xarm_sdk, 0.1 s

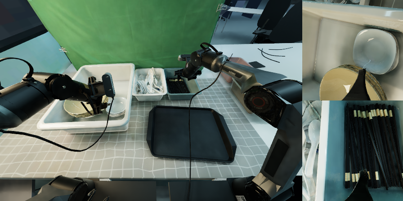R 517 -158 163, 51 2 -86, 2 -100 -1, 60. L 310 241 217, 58 -10 -81, -81 -23 -55, 59. Camera 2 37 545, 66 1 -75, -1 -100 -2
right.set_servo_cartesian([517.0, -157.9, 162.8, -179.3, -30.9, 0.8])
right.set_gripper_position(508)
left.set_servo_cartesian([310.0, 240.7, 217.1, -145.9, -12.5, -82.4])
left.set_gripper_position(502)

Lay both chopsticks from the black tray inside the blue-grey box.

right.set_servo_cartesian([515.7, -160.1, 163.7, -179.5, -30.8, 0.6])
right.set_gripper_position(514)
left.set_gripper_position(511)
